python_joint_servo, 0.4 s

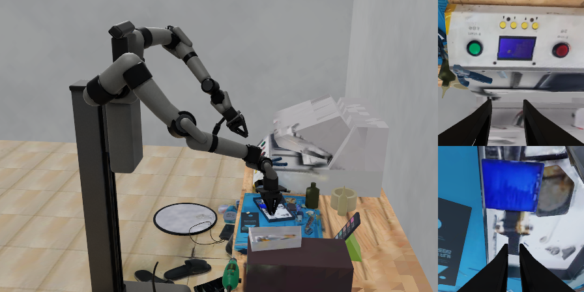R joints -35 -4 -30 -42 -76 -1 -70, 560 -84 24, 7 -16 -99, 89 45 -1, 11. L joints -79 65 -101 -109 -73 -3 -31, 434 239 220, 62 3 -79, -5 100 0, 32. Camera 562 -1744 889, -11 93 -34, 99 12 0
right.servo_j([-0.603, -0.063, -0.530, -0.733, -1.322, -0.013, -1.220])
right.gripper.move(0.011)
left.servo_j([-1.385, 1.127, -1.771, -1.903, -1.277, -0.057, -0.541])
left.gripper.move(0.032)

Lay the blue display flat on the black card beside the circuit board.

right.servo_j([-0.607, 0.262, -0.763, -1.173, -1.026, 0.215, -1.346])
right.gripper.move(0.000)
